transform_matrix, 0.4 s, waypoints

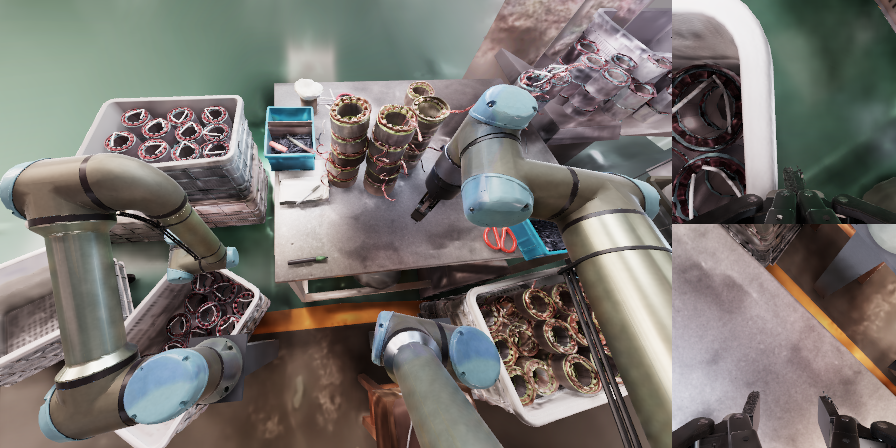R 341 -266 984, 0 -1 -100, -71 70 -1, 48. L 409 497 440, 1 0 -100, 84 -54 1, 0. Camera 73 7 1496, 42 -8 -90, -7 -100 5
right matrix: -0.702 -0.712 0.005 0.341 -0.712 0.702 -0.006 -0.266 0.001 -0.008 -1.000 0.984; gripper: 0.048
left matrix: 0.537 0.844 0.013 0.409 0.844 -0.537 -0.002 0.497 0.005 0.012 -1.000 0.440; gripper: 0.000

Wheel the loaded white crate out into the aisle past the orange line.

right matrix: -0.702 -0.712 0.004 0.341 -0.712 0.702 -0.007 -0.266 0.002 -0.008 -1.000 0.983; gripper: 0.049
left matrix: 0.520 0.854 -0.002 0.397 0.854 -0.520 -0.001 0.506 -0.002 -0.002 -1.000 0.439
